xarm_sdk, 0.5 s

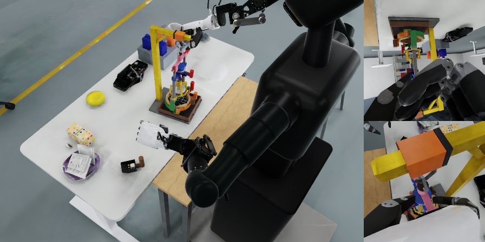R 497 -15 353, 10 68 -72, 99 -14 0, 25, tips -15 121 192, -16 173 200, -26 128 150, -48 134 143, -69 139 137. L 393 289 221, 52 -77 -38, 85 51 12, 38, tips 58 126 193, 60 187 202, 60 135 146, 80 139 136, 101 145 128. Camera -145 775 1143, 40 -48 -78, -77 -64 0
right.set_servo_cartesian([497.4, -15.0, 353.1, 179.7, -43.6, 82.2])
right.set_gripper_position(222)
right.move_thumb(-14.8, 120.8, 191.5)
right.move_index(-16.1, 173.2, 200.3)
right.move_middle(-26.3, 127.5, 149.7)
right.move_ring(-47.7, 133.9, 143.5)
right.move_little(-68.8, 139.3, 137.3)
left.set_servo_cartesian([392.8, 288.7, 221.0, 162.5, 66.3, 104.9])
left.set_gripper_position(333)
left.move_thumb(57.6, 125.9, 192.7)
left.move_index(59.9, 186.5, 201.6)
left.move_middle(59.8, 135.4, 146.1)
left.move_ring(79.7, 139.3, 136.2)
left.move_little(100.6, 144.6, 128.3)

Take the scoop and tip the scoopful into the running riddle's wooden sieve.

right.set_gripper_position(270)
right.move_thumb(-14.8, 121.7, 191.4)
right.move_index(-16.1, 172.6, 200.2)
left.set_servo_cartesian([389.3, 336.6, 148.9, 167.2, 72.6, 130.5])
left.set_gripper_position(315)
left.move_thumb(57.6, 126.6, 192.6)
left.move_index(59.9, 186.0, 201.5)
